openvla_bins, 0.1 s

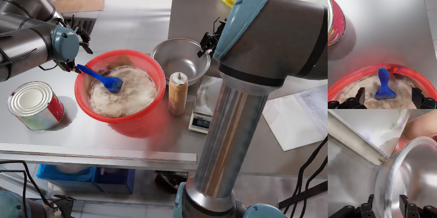R 167 -221 956, -56 55 62, -79 -13 -60, 46. L -278 -164 809, 22 42 88, 38 -87 32, 79. Camera 781, -1 -53 -85

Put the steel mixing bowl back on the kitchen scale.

128 128 128 128 128 127 134 128 128 128 128 128 128 232
